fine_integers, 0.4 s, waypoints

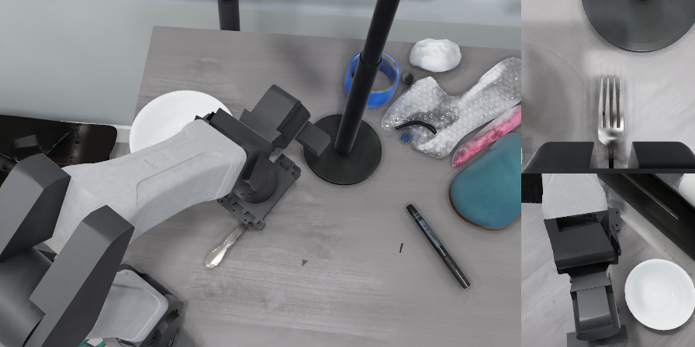R 200 33 13, 24 1 -97, 14 -99 2, 4. Camera 35 -182 791, 27 30 -92, 75 -66 0
19980,3312,1315,31034,2163,3748,422

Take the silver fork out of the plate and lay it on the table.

19900,3512,1315,31167,1995,3632,2358
